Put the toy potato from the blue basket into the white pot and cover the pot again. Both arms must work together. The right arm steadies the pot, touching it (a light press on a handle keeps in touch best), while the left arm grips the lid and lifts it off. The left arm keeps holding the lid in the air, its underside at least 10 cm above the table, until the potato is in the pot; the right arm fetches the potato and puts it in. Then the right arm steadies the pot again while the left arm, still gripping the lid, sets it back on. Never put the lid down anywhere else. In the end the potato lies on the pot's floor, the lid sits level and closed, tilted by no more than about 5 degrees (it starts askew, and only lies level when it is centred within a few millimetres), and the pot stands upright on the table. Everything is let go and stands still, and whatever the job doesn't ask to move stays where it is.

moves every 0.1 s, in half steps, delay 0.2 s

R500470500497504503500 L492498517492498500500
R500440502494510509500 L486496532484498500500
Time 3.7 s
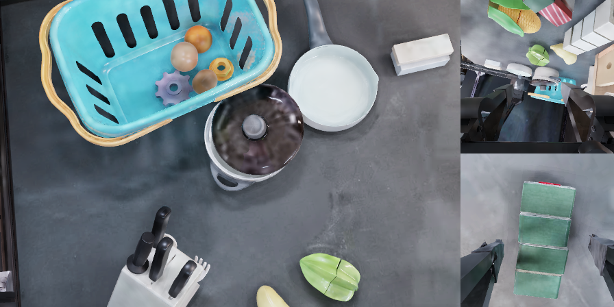C576 R587685252489595470408502539064 L537661223482550585408521468064

R500438498492508508500 L488488534487498501500
R492426506488510509495 L484482550487498501500
R479414518483514510495 L477478562485498503500
R472408522483514510500 L474478568485498503500
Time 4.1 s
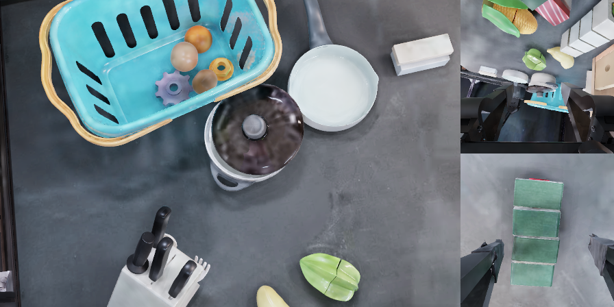C576 R586681253483594471410497543063 L535662227481558579408518465064

R460428538485512511492 L475478572489498502500
R447452549485514511492 L474474576494496501500
R444464553485512511495 L471474577496496499500
R442470554485512511491 L469474577
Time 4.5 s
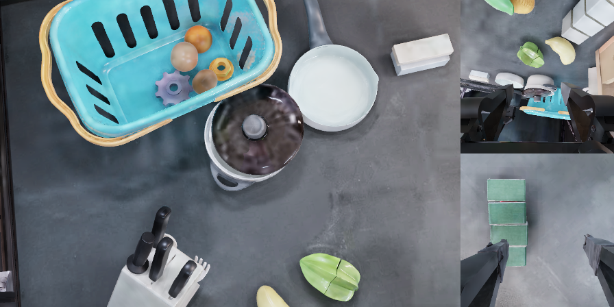C576 R580672259473590466414493551054 L531661237479566573409514461064

R443474556487510511491 L469472579500498500500
R443474556487510511495 L465470578500496500500
R441476556487510511491 L466472576500496500500
R441478556487512511492 L463468578
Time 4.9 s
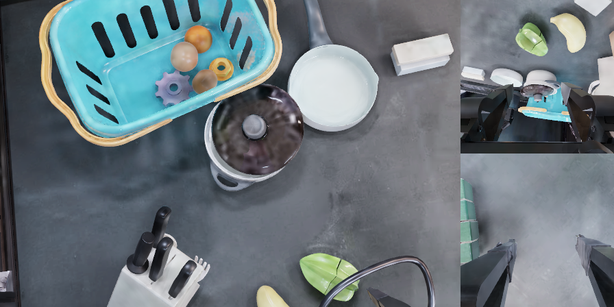C576 R570669269464586463419491558044 L527660249480569570409514460064

R443480556489512512495 L462468575504496499500
R439482557489512512491 L461466577504496499500
R439484559489512514492 L459464577504498499500
R441484558489510514495 L461464577506498499500
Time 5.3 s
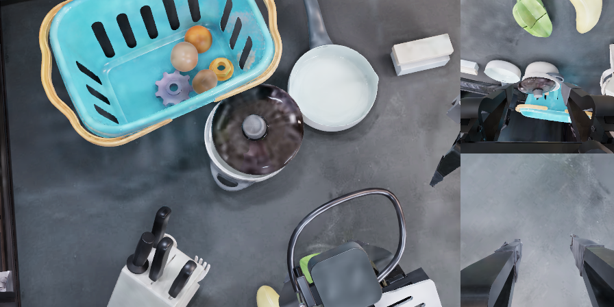C576 R560667279456581461425490565034 L522658262480571568410514458064

R439486557490512514491 L462464575507498497500
R439484559490512514492 L462460575508498500500
R439488559490512514500 L462460575508498500500
R439488559490512514491 L462458575510500500500
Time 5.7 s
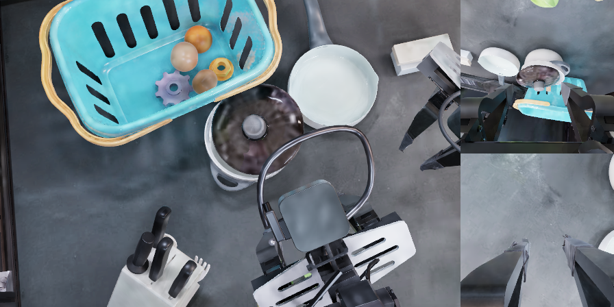C576 R550665290447575461431489571022 L517657274481571567411515458064

R439490559490512514491 L462458575510500500500
R441490558490512514495 L462454575512500501500
R443492556490510514495 L463462567510502500500
R449492550492508515495 L468468558508502500500
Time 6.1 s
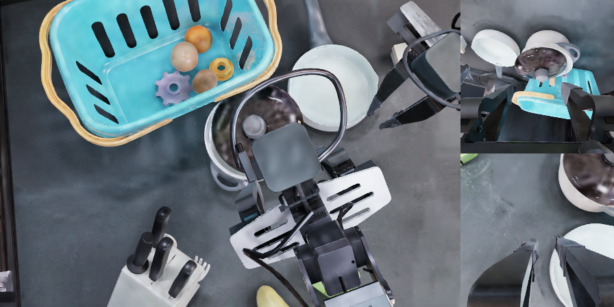C576 R539664301439569461437489577012 L512656286482571568411517459064

R455494541495508511500 L472472549507500497500
R464494532495508511500 L474470541506500499500
R469496526496506509500 L478466534508500502500
R476496521496504507496 L479468526508500502500
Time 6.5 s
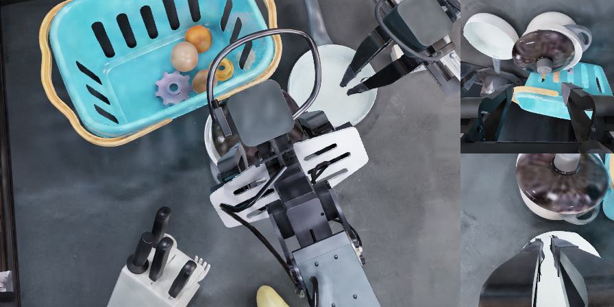C576 R531662309433564462443489581004 L509658295485571569410519460064

R479498518496504507500 L483468519508500502500
R480498514498504508500 L482472514507500504500
R483498512499502506500 L484468515507500504500
R483500512499502506500 L484470515507498504500
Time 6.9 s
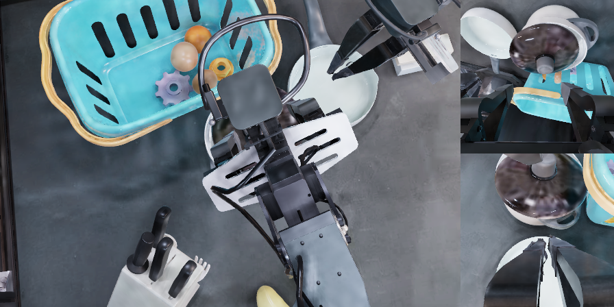C576 R528662313431562462445489583000 L507660299486572568410520461064

R485498513498502508500 L484466515509498504500
R485500511498502508500 L485466513509498504500
R490498506499502506500 L485460511509498504500
R493500503 L488454509510498502500
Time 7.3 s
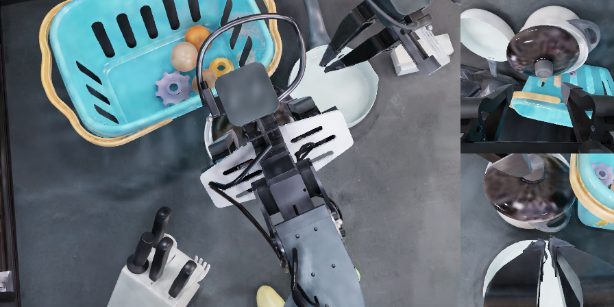C576 R526662315430560463446489584000 L507662300486572568410520460064

R496500501 L489452510510500502500
R496500501 L488456507510498502500
R496500501 L486454507509498504500
R496500501 L484454506509498504500
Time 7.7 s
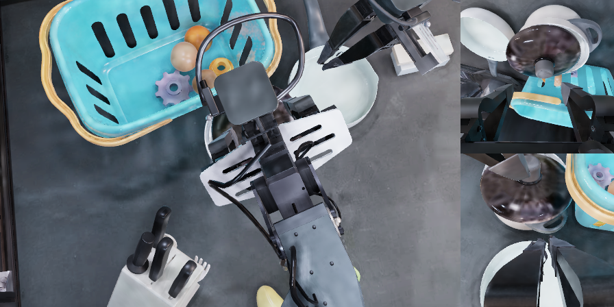C576 R525661315429560463447489584000 L507663300486572568410520461064

R496502501 L488456505507498504500
L488454507509498504500
L488456507509500504500
L490454508509500504500
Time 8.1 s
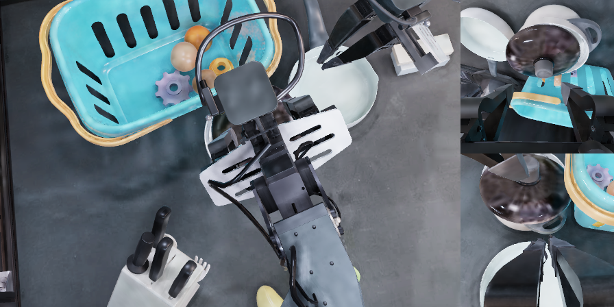C576 R525661315429560463447489584000 L507663300486572568410520460064

R496502501 L488456505510498502500
L488456505508498502500
L488456505507498504500
L488456505507500504500
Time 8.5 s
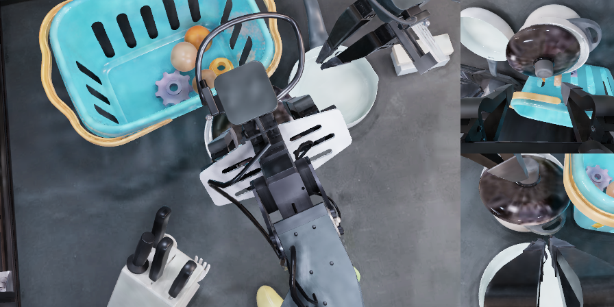C576 R525661315428559463447489584000 L507663300486572568410520461064

L488454507509500504500
L488456507509498504500
L488456507509498504500
L488456507510498502500
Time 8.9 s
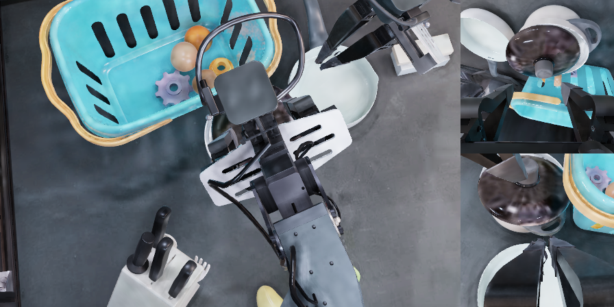C576 R525661315428559463447488584000 L507663300486572568410520461064

L490456506510498502500
L488456507509498504500
L488456507509500504500
L488456505507500504500
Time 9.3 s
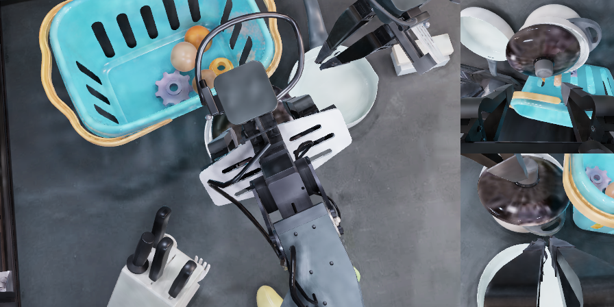C576 R525661315428559463447488584000 L507662300486572568410520461064

L488458505508498502500
L488458505508498502500
L488456505509498504500
L488454507509498504500
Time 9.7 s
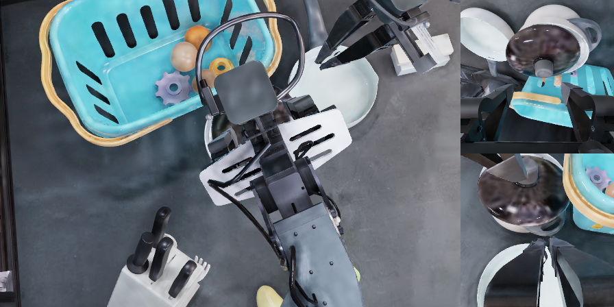C576 R525661315428559463447488584000 L507663300486572568410520461064

L488456507510498502500
L488454505510498502500
L488456505508498502500
L488454507509500504500
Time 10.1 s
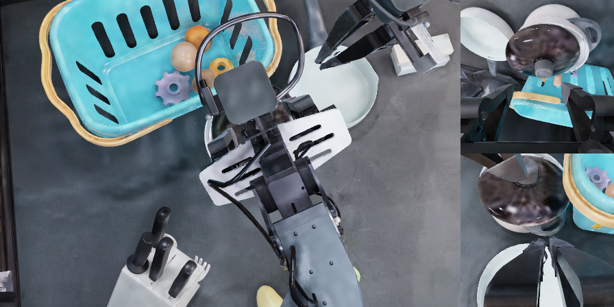C576 R525661315428559463447488584000 L507663300486572568410520461064

L486456505509500504500
R490520500499500504500 L488462509509498504495
R482538500496500507500 L489472510507498504495
R475548500496500507500 L490474508507498504494
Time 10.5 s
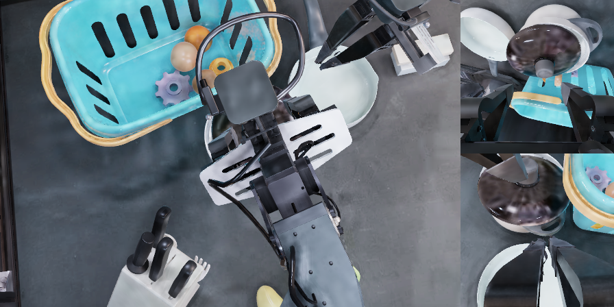C576 R524662315428558463447488584000 L507663301486572568410520461063

R476544498498500508500 L490470508507500504500
R480536499499500506500 L492468508507500504500
R484524498 L492468508507498504500
R486520499 L492466508509498504500
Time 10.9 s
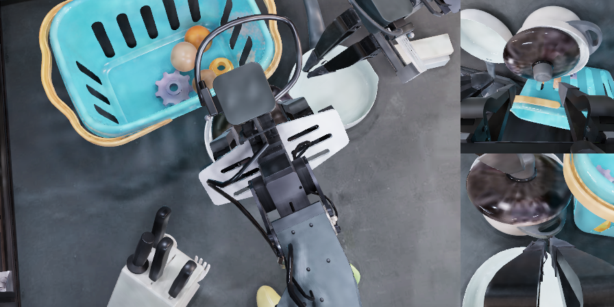C576 R521669315425554461447488584000 L506665301486572568410520460057

R486518497 L492466508509500504500
R486518499 L494470507508500502500
R488510497 L495470505508500502500
R488510497 L495474503507500504493
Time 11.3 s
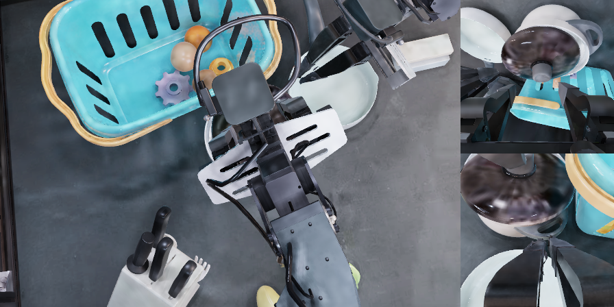C576 R520673315425553461447488584000 L506665301485571568410520460057

R488512497 L493474503505500503493
R488516499 L493476503505500503500
R488512499 L495474503505500503500
R490508500 L493470503505500503500
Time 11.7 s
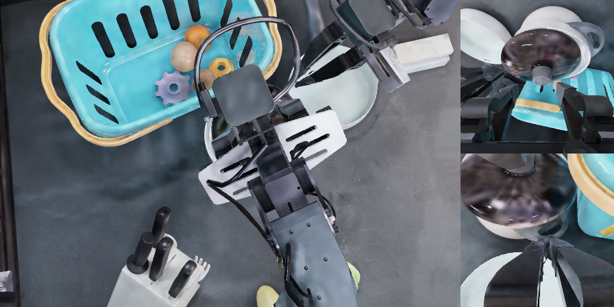C576 R518674314425553461447488584000 L506666301485571569410520460051

R494504501 L495468503505500503500
R496502501 L495470503505500503500
R496502501 L495468503507500504500
R494502501 L495466503507500504500
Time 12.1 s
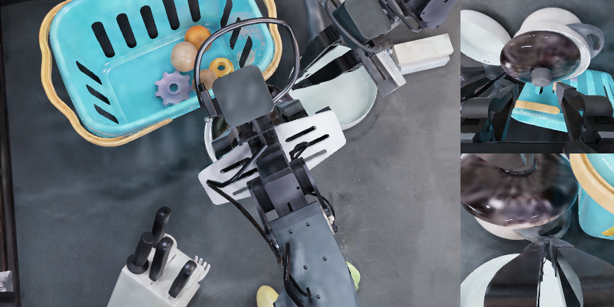C576 R518676314425553461447487584000 L506667301485571568410520460051

R496500501 L495466503506500501500
R496500501 L495466503506500501500
R496500501 L495462505507500504500
R496500501 L493464504507500504500
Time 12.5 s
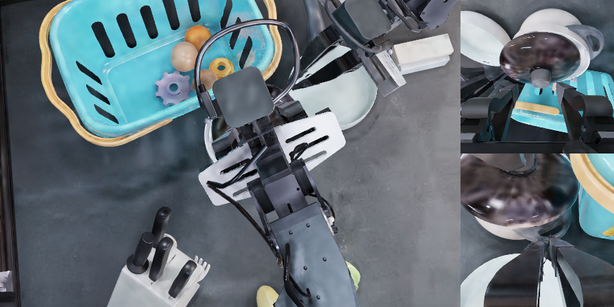C576 R518676314425553461447487584000 L506667301485571568410520460051

R496500501 L491464504505498503500
R496500501 L495464505505500503500
R495502503 L495464505507500504500
L494462507508500502500
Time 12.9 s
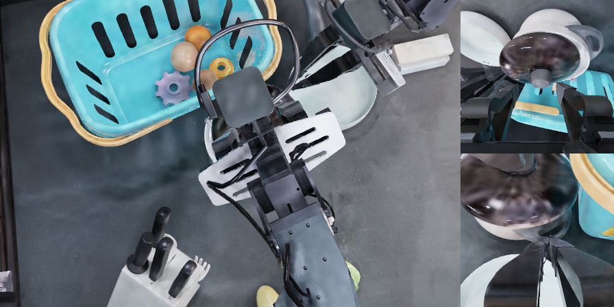C576 R518676314425553461447487584000 L506667301485572568410519460051

L495462505508500502500
L495464503507500504500
L493462504507500504500
L495464503505500503500
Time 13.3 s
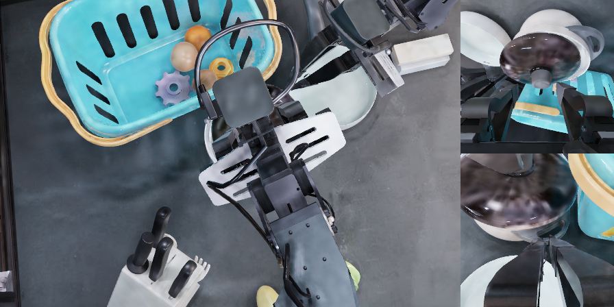C576 R517676314425553461448487584000 L506667301486571568410520460051

L495462505505500503500
L495462505507500504500
L493462504508498502500
L494460507508498502500
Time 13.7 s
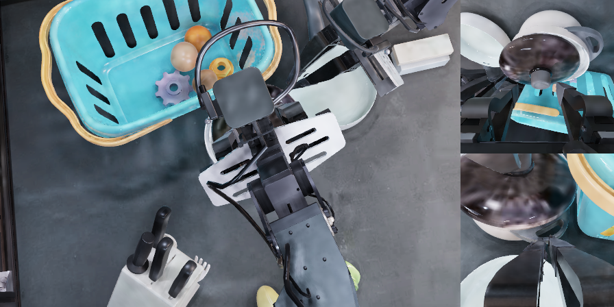C576 R517676314425553461448487584000 L506668301485572568410519460051

L495462505507500504500
L495462505507500504500
L495462505508500502500
L495462505508500502500
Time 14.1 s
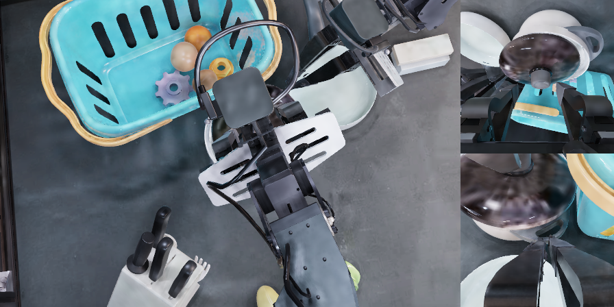C576 R517676314425553461448487584000 L506668301485572568410520460051

R496502499 L492464506507500504500
R492504498 L490466506507500504500
R493504496 L490470508507500504500
R493504494 L490470508507498504500
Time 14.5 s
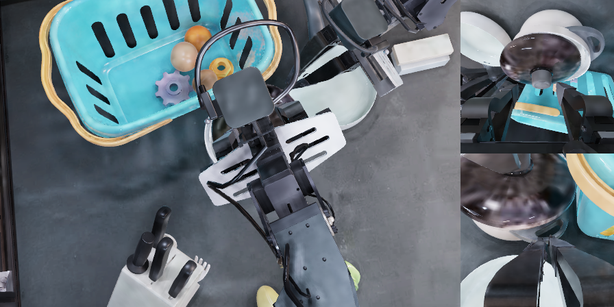C576 R517676314425553462448487584000 L506668301486571569410520461051

R493506496 L490470508505498503500
R491508496 L490468508507500504500
R495508497 L492464508508500502500
R498506500 L490460508508500502500
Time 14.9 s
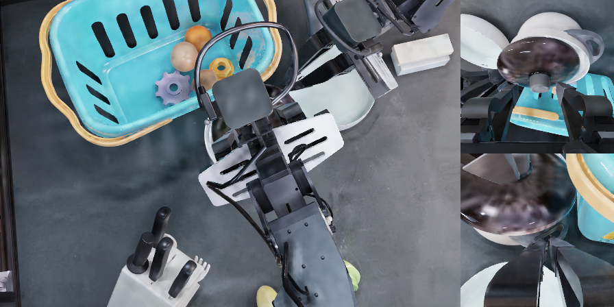C576 R515677314425554461448488585000 L506669301485572568410519460051

R500506500 L488458507507498504500
R500506500 L488458507507498504500
R500506498 L488456509509498504500
R500506500 L490458508509500504500
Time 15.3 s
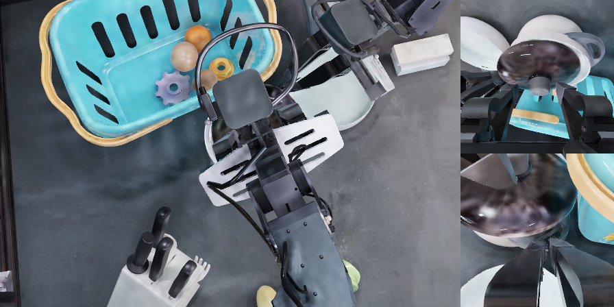C576 R515678314425554462448488585000 L506670301486572568410519460051

R500506500 L489456510509500504500
R500506500 L489456510510498502500
R500504498 L490460508508498502500
R500504500 L490458508507498504500
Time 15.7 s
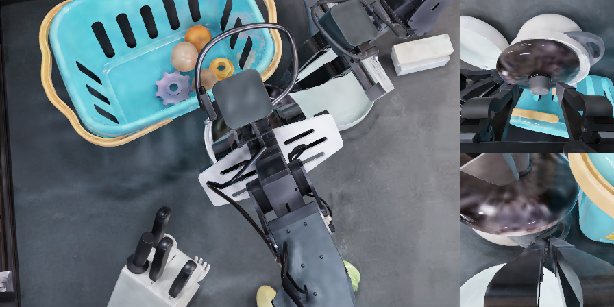C576 R515678313425554461448488585000 L506670301486572568410519460051

R500506500 L490456508509500504500
R500506500 L490454508509500504500
R500506500 L490458508508500502500
R500506500 L490458508507498504500
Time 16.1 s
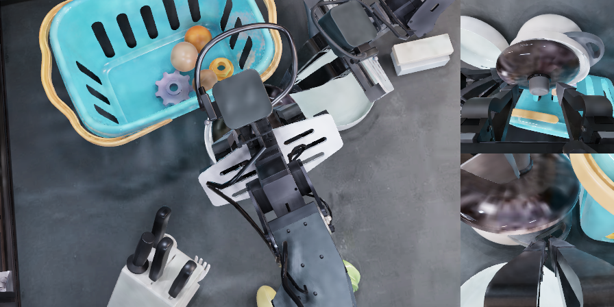C576 R515679313425554461448488585000 L506670301486572568410519460051

R500506500 L488454507509498504500
R500506500 L489454510509500504500
R500506500 L490456508509500504500
R500500500 L500500500500500500500
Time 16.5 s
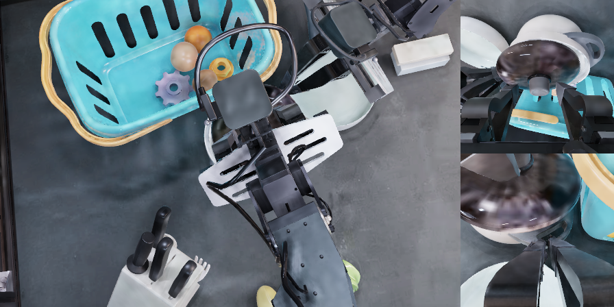C576 R515679313425554461448488585000 L506670301486572568410519460051

L500500500
L498490500
L496478501
L498478501
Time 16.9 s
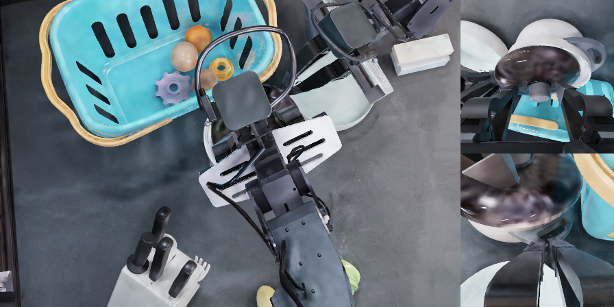C576 R515680313425554461448488585000 L506672301486573567410519460051

R500500500 L495470503506500501500
L493462504508500502500
L491458504508500502500
L491458504508498502500
R500502500 L491452504509500504500
L490450506509500504500
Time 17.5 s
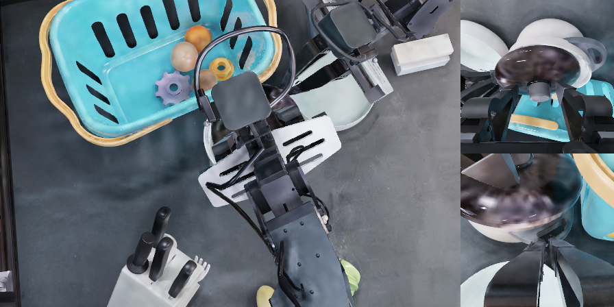C576 R515680313425553461448488585000 L506672301486573567410520460051

L488444505512498503500
L488442505512498503500
L486440505511500505500
L486442505509500504500
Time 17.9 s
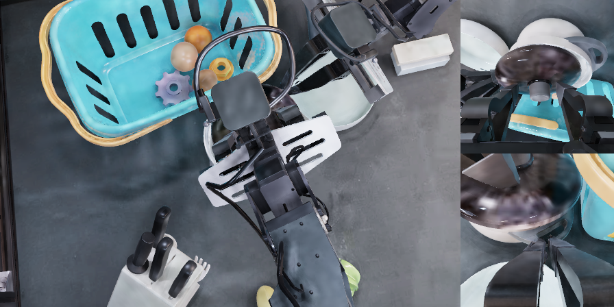C576 R515680313425553461448488585000 L506672301487572568411520460051

L486444505509498504500
L486442505511498505500
L489444504509498504500
L488442505509498504500
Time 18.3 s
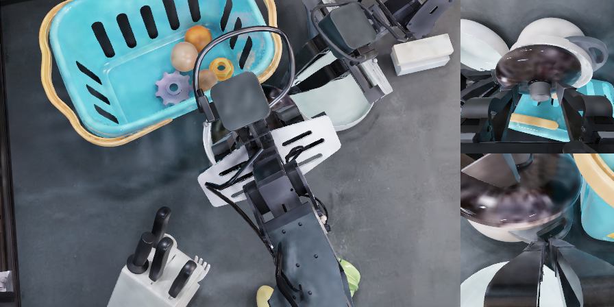C576 R515680313425553461448488585000 L506672301487572568410520461051

L488442505511498505500
L488442505511500505500
L492442506511500505500
L490442506509500504500
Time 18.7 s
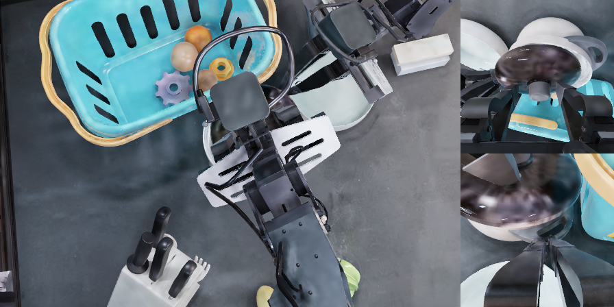C576 R515680313425553461448488584000 L506672301486572568410520460051

L488442505509498504500
L489444504510498502500
L490442506512500503500
L490442506511500505500
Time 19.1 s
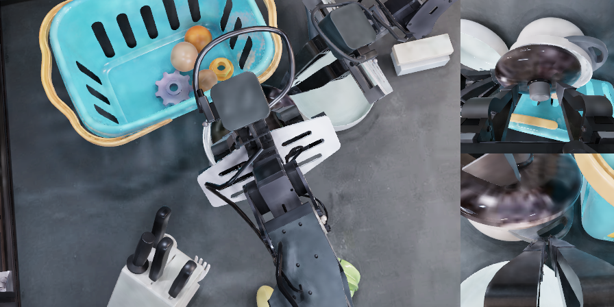C576 R515680313425553461448488584000 L506672301486572568410520461051

L488442505509498504500
L488442505509498504500
L488442505509498504500
L488442505511498505500
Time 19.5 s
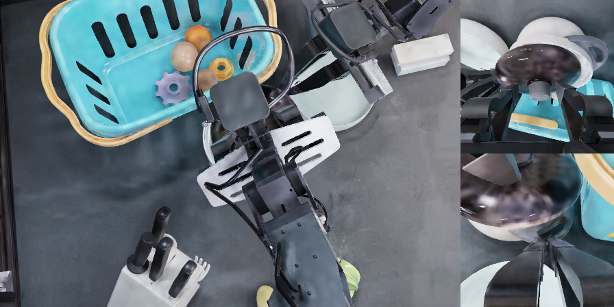C576 R515680313425553461448488584000 L506672301487572568410520461051

L490442506512498503500
L490440506512498503500
L490442506509500504500
L488442505509500504500
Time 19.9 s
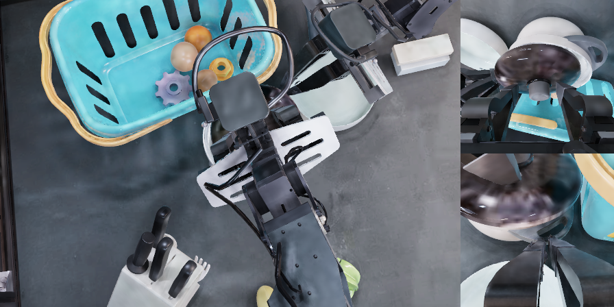C576 R515680313425553461448488584000 L506672301486572568411520460051

L490442506509500504500
L490440508511500505500
L488442505511498505500
R502492500 L486440505513498505500
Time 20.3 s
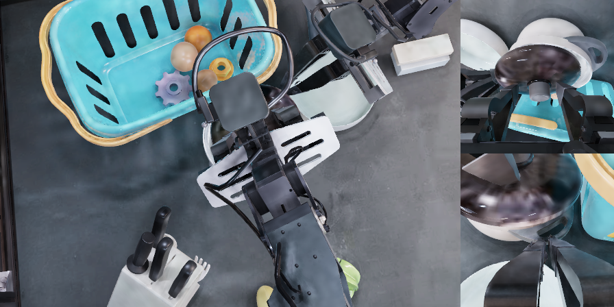C576 R515680313425553461448488584000 L506672301487572568410521460051

R500488502 L486438505513498505500
R500488500 L488440505513498505500
R496488499 L486434505515498508495
R493488496 L486430507517498508495
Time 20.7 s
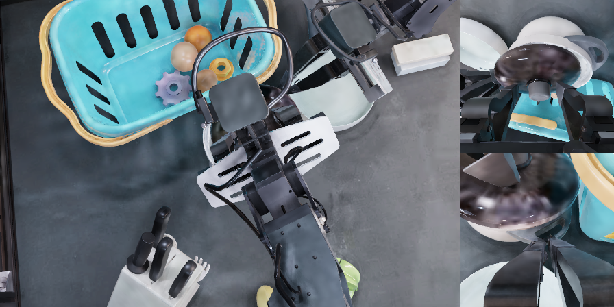C576 R515679314424553462448487584000 L505672302486572568411521460051

R491492496 L486432505517500508500
R491496494 L488432505517500508500
R493500494 L486430505515498506500
R495502497 L487432503513498505500
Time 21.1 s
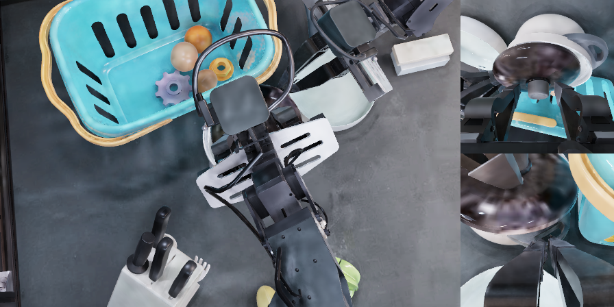C576 R514678313425553461448487584000 L505672302485570570410520461046

R497504497 L489434504511498505500
R497504497 L489436504511498505500
R496504499 L488436505511498505500
L488434505511498505500
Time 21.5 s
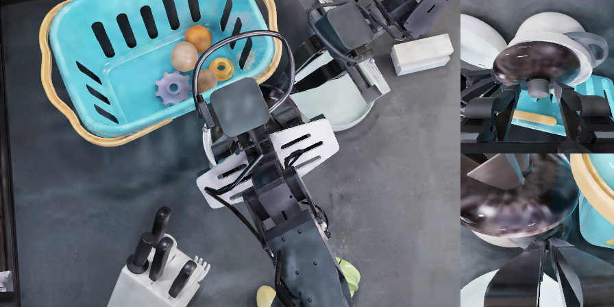C576 R514679313425553461447487584000 L505671302485569571410520461046

L488434505511498505500
L491436504511500505500
L488434505511500505500
L488436505511500505500
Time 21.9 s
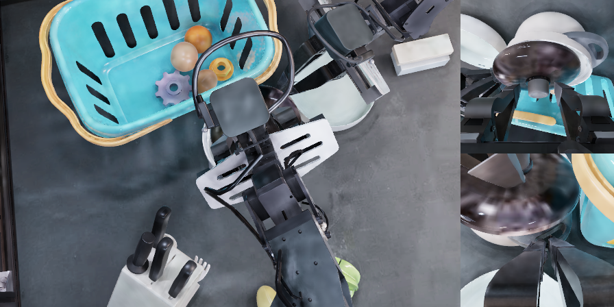C576 R514679313425553461447487584000 L505671302484569571410520461046

L489436504511498505500
L489438504511498505500
L489434504511498505500
L488434505511498505500
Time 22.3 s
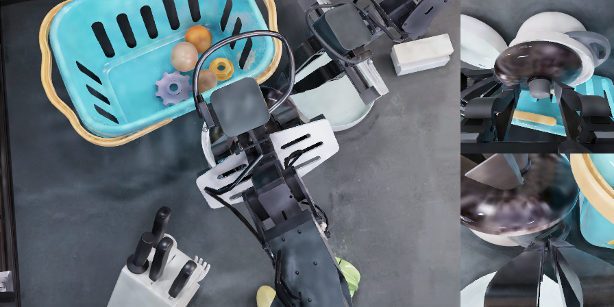C576 R513679313425553461448488584000 L505671302485569571410520461046

L488436505511498505500
L490434506511500505500
L490436506511500505500
L490434506512498503500
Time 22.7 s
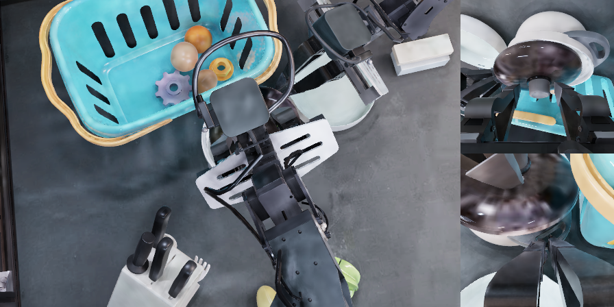C576 R513679313425553461448488584000 L505671302484569571410520461046

L488436505511498505500
L488434505511498505500
L490434506511498505500
L491436504511500505500
